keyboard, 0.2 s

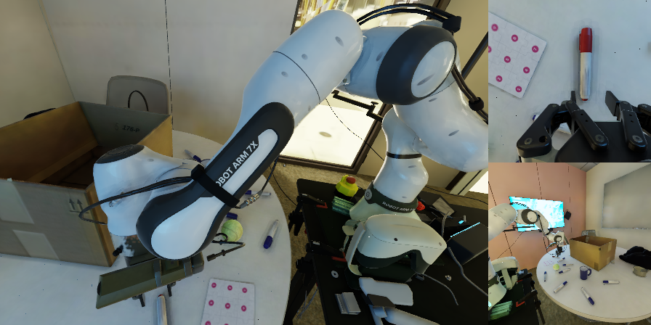R -128 509 214, 11 98 -16, -92 4 -39, 52. Camera 553, 7 53 85, 99 -14 0

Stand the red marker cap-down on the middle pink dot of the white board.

> d1 f13 s1
